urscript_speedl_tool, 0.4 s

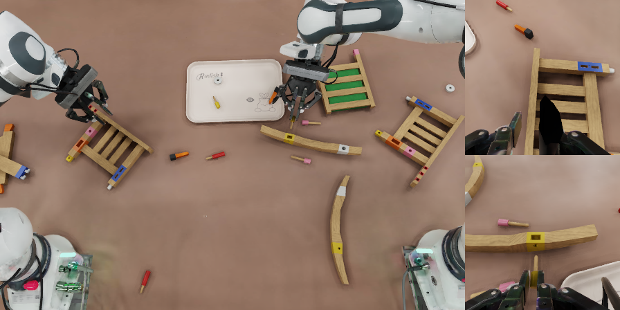R 163 1000 499, -17 70 -69, -97 -2 23, 11. L -393 940 469, 44 86 -26, -55 3 -83, 27. Camera 1034, -2 94 35, 100 2 0

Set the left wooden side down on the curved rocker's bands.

speedl(in_tool([0.000, 0.000, 0.000, 0.00, 0.00, 0.01]), a=5) # right
rq_move(255) # right
speedl(in_tool([-0.023, -0.002, 0.011, 0.05, -0.05, 0.17]), a=5) # left
rq_move(173) # left
